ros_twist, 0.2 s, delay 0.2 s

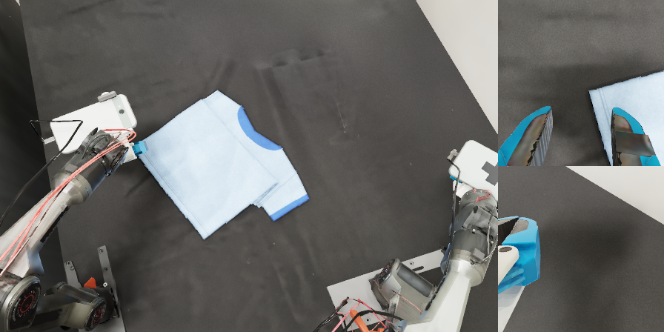R 234 -509 88, 51 -49 -70, -67 -74 4, 0. L 342 257 53, 35 18 -92, 31 -95 -7, 56. Camera -23 -18 952, 33 -1 -94, -6 -100 -1

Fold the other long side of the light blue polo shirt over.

right_twist: {linear: {x: 0.000, y: 0.000, z: 0.000}, angular: {x: 0.00, y: 0.00, z: 0.00}}
right_gripper: {position: 0.000}
left_twist: {linear: {x: 0.000, y: -0.003, z: 0.000}, angular: {x: 0.00, y: 0.01, z: 0.04}}
left_gripper: {position: 0.057}
